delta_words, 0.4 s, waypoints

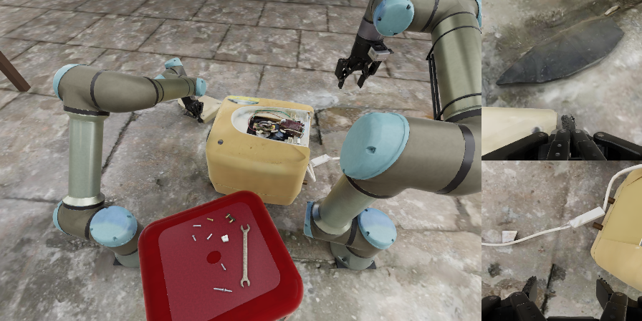R 387 489 717, 0 100 -1, -99 0 -15, 70. L -229 852 934, 29 93 -23, -62 0 -78, 0. Camera 888, -1 79 61, 100 1 0

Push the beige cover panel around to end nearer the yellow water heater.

R right 0 tipaway 0 close 1 L right 20 down 2 away 11 ccw 5 close 1
